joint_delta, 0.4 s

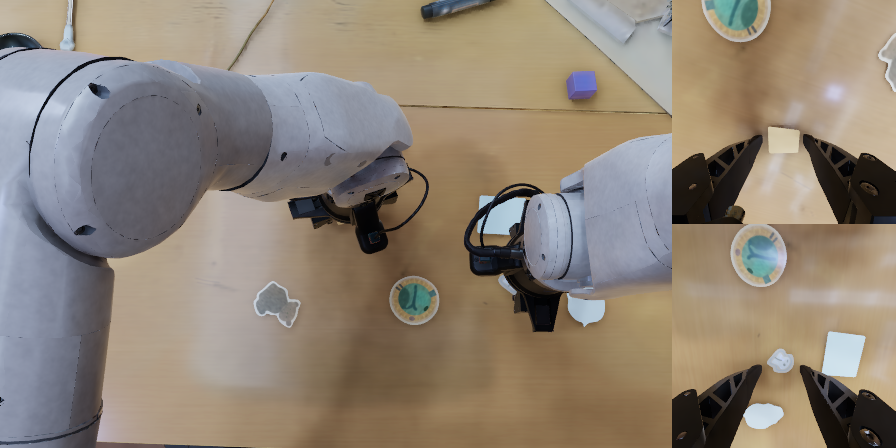R joints -143 79 90 -123 80 6 2, 273 -229 35, 0 0 -100, 100 1 0, 48. L joints 161 101 -119 -86 -35 -4 -34, 366 -15 13, -1 2 -100, -33 94 3, 50. Camera 149 0 858, 23 0 -97, 0 -100 0

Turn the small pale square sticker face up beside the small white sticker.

R505500499496500500500501 L501500500500500500500501
